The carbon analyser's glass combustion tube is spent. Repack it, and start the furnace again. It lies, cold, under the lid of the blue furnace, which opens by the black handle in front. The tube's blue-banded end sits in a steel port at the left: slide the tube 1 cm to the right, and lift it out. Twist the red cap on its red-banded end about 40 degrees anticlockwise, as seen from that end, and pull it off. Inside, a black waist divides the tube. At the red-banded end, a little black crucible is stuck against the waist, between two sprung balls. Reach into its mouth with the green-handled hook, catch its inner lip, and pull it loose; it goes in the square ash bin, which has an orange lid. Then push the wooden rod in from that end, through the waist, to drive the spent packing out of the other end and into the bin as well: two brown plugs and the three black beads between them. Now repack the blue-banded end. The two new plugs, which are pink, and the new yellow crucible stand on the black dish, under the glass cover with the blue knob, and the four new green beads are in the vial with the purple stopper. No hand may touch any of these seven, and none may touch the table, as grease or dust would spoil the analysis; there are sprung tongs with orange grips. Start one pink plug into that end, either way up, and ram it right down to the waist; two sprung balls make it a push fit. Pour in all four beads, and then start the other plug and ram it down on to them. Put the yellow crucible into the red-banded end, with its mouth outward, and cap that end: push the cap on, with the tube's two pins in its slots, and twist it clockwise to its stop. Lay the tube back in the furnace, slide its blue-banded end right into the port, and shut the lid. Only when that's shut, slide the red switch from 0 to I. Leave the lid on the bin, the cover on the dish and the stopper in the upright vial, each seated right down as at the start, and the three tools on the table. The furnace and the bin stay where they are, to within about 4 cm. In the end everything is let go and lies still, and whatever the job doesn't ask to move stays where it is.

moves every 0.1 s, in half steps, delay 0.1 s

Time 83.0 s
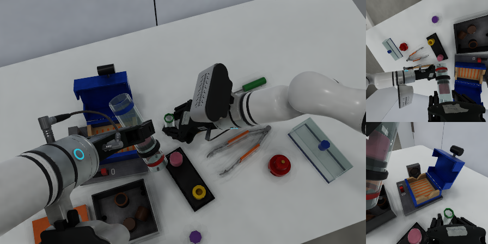C566 R490663321431571517524500597020e582578275 L482620300533575557410543496034e425574213

R502480501
R504462502
R495426502513486501490
R489398500522476500490
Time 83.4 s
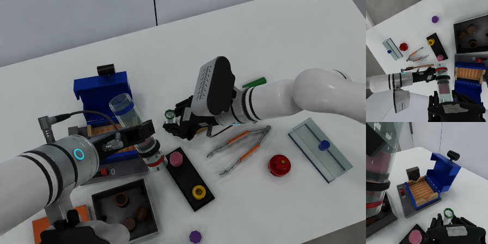C566 R491658321431571517524500597020e585575277 L482620300533575557410543496034e425574213

R480390503539456501490
R472398504553440502490
R473410508557440504490
R472414510561442505490
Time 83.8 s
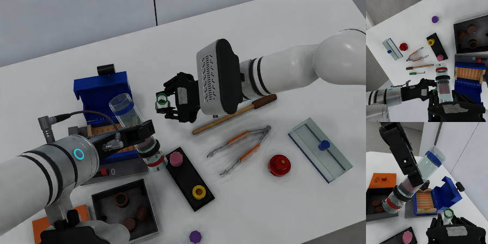C566 R487638322426566513490469595020e591568283 L482620300533575557410543496034e426574213

R473418508561444505490 L525502508
R472418510562446508490 L548502515
R471418512563448508490 L563502515
R473418513563450508490 L560500516
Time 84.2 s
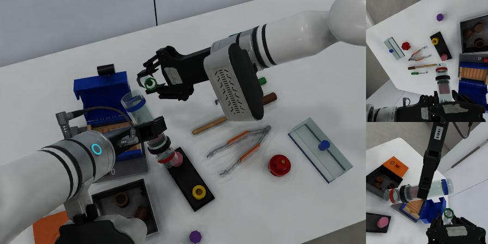C566 R481621323418557509457430557020e591565285 L487620302533575557410543495034e429575217

R478426502561454510490 L537500509
R481434494556460510490 L514500503e518510509
R495472476530478506490 L497504501e510508502
R507502466507496503490
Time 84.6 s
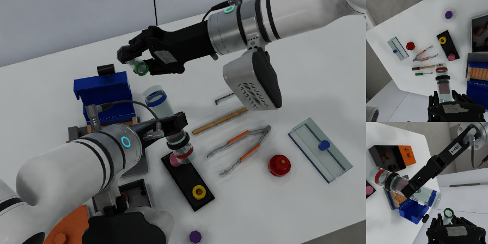C566 R477608323413549505451413509020e591564286 L494620304534575557410543496034e433577221

R510514476
R502504490
hold
hold
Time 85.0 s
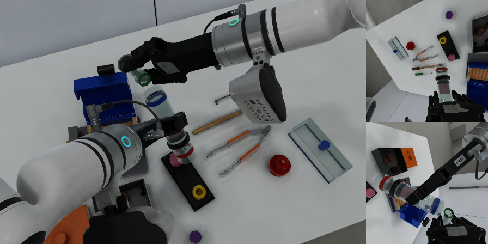C566 R478609319413549505452413507020e594566284 L494621304533575557410543496034e434577221

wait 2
R499498497507498505490
R499496497514498512490
R498496495518498518490
R498494495520500519490
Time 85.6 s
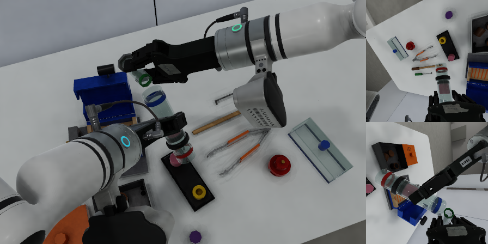C566 R478608319410544507456410499020e595569281 L494621304533575557410543496034e434577221

R500494496518500520490
R500494496520500521490
R503498497518502520490
R502496494518502520490
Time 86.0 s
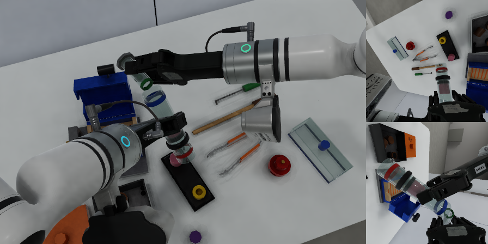C566 R479607319405529512469407482020e596579271 L494621304533575557410543496034e434577221

R502492494518502520490
R502492496518502520490
R502492496518500520490
R502492496518500520490
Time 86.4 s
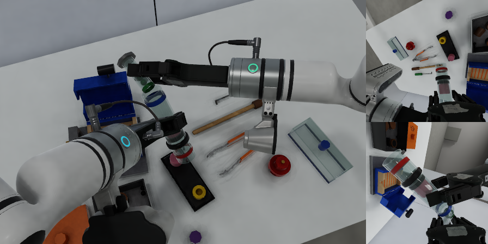C566 R479606318402514516481408466020e592586262 L494621304533575557410543496034e434577221

R502490496518502520490
R502490496518502520490
R502492494516500519490e478502500
R502492496515500517490e481498510
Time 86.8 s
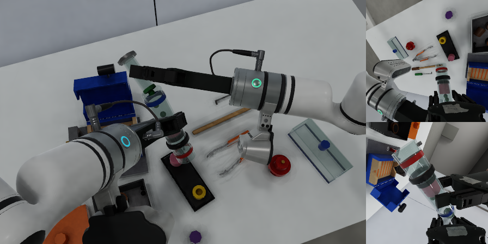C566 R480604317402498517494413452020e586590257 L494621304533575557410543496034e434577221

R500500496506498507490
hold
R498496499
hold
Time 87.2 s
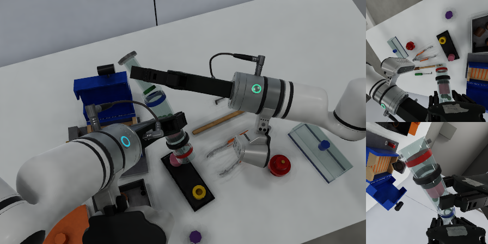C566 R480604316402492517498415448020e584589259 L494621304533575557410543496034e434577221

hold
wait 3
R496498505490500492490
R491498511481500484490
R487498521469498470490
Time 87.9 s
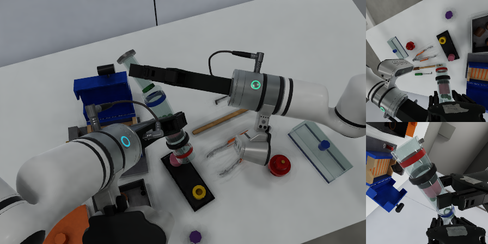C566 R479604317401497517495411454020e586588261 L494621304533575557410543496034e434577221

R485504526456496460490
R486504529455498456490
R490514530452500453490
R503538519441514463490
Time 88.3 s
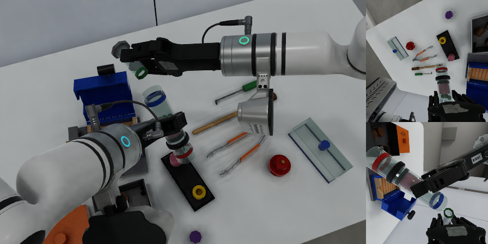C566 R476605323405529511470405490020e594576275 L494621304533575557410543496034e434577221

R517562511430530471490
R526584493426540481490 L494502493506516500490
R528580496428548486490 L489502489514534502490
R531586489427550488490 L472506484528546505490
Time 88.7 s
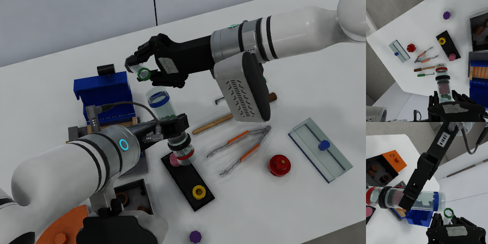C566 R480617324414550511461422549020e593563286 L494620303539573556410543507034e431577218

R529584492431552489490 L469508481537554504490
R531586493433558490490 L467514476540548503490e464484419
R520552497464534494490 L466508488530526501490e489500442
R519550495465532495490 L476508486526522500490
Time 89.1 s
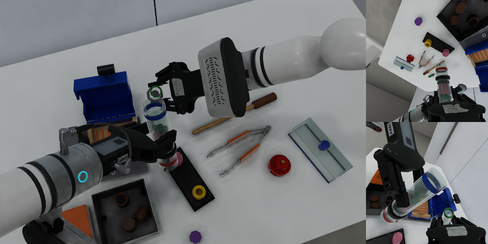C566 R485634323423562514485461591020e592560288 L491621299557560556419531550034e423573204

R512534498471528497490 L482502491530524501490
R516554493467532495490 L479506487538520502490
R508538497475526498490 L487504488534512501490
R516558492467532495490 L490510483537510500490
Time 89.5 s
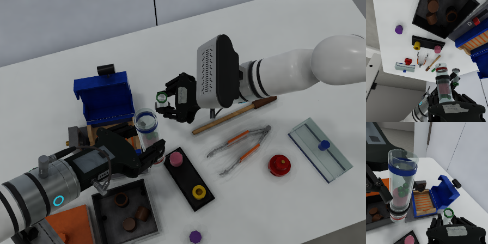C566 R488642322427567516506484598020e589559289 L487621297566547559429511570034e426577196

R510538497475526498490 L494502487534510501490
R509558495489512495490 L493506486539496501490
R505582498490512498490 L496502483557490508490
R505576493492508499490 L499508482542486502490
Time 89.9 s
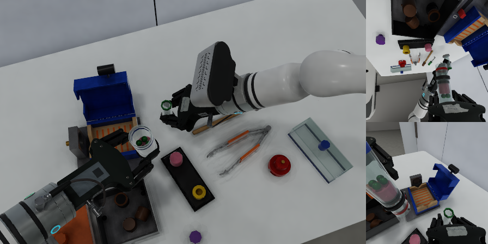C566 R490653321431571516520497598020e586563287 L485622295566530569433482572034e437584187

R503550497496506500490 L500504489527488498490
R499526502 L499498497513494499490
R501520498
R500510500497502501519 L502496501
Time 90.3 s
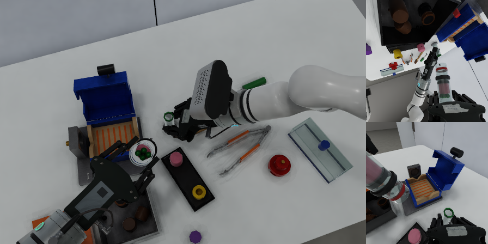C566 R490662321432571516523500597020e582571282 L485623293562518577429469564034e449589181

R501506498497500501519 L503496499
R500502500500500500514 L503496499e488494497
Le487494499
hold
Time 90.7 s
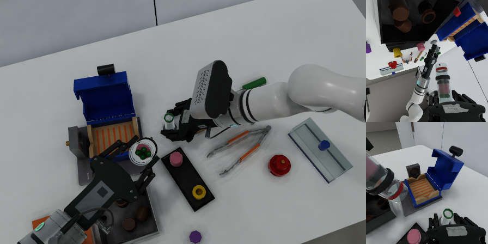C566 R490663321431571516523501597038e581573281 L485623293562517577429470564034e449589181

hold
hold
hold
hold
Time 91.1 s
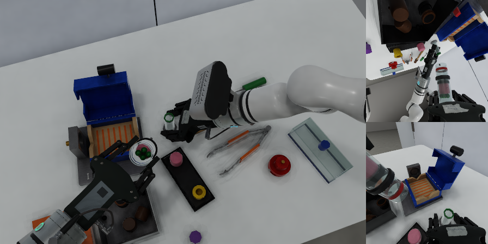C566 R490663321432571516523500597038e581573281 L485622293562518577429470564034e448589181

hold
hold
R509478499 L500508500493506501490
R519454497 L501514498484510502490
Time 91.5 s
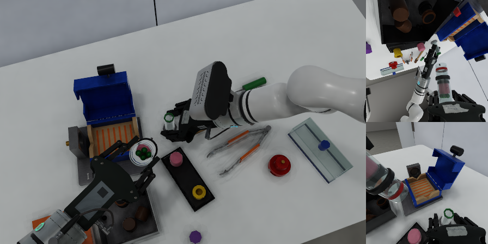C566 R490662321432571516524501597038e582571282 L485623293562518576430470565034e446588181

R543444489510474485523 L496528494468518509490
R563446478519450469523 L497538490456524512490
R577474481524432458514 L492540493452528517490
R580502478523422453500 L493540491451528519490
